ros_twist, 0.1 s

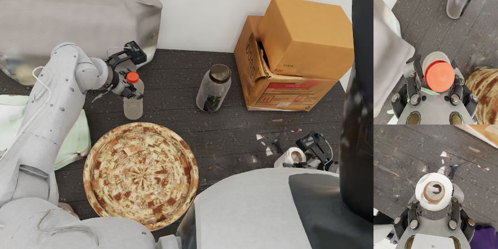R 314 -307 98, 59 33 -74, 48 -88 0, 62. L 542 212 175, 37 -55 -75, -83 -55 0, 64. Camera -1 204 855, 51 -18 -84, -9 -98 16

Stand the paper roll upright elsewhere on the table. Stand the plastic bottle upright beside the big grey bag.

right_twist: {linear: {x: -0.028, y: -0.094, z: -0.064}, angular: {x: -0.02, y: -0.01, z: -0.03}}
right_gripper: {position: 0.021}
left_twist: {linear: {x: 0.014, y: 0.073, z: -0.055}, angular: {x: -0.01, y: 0.02, z: 0.03}}
left_gripper: {position: 0.024}
